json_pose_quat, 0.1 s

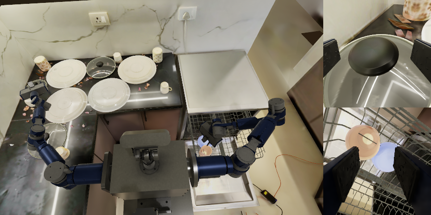R 259 -366 -140, 0 -1 -100, 86 51 -1, 40. L 709 859 40, 76 51 -40, 52 -85 -10, 86. Camera -167 -45 1032, 53 -2 -85, -6 -100 -1
{"right": {"position": [0.259, -0.366, -0.140], "rotation": [0.000, 0.494, 0.869, -0.003], "gripper": 0.040}, "left": {"position": [0.709, 0.859, 0.040], "rotation": [0.187, -0.812, -0.202, -0.515], "gripper": 0.086}}

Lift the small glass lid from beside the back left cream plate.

{"left": {"position": [0.708, 0.860, 0.039], "rotation": [0.186, -0.811, -0.206, -0.515]}}
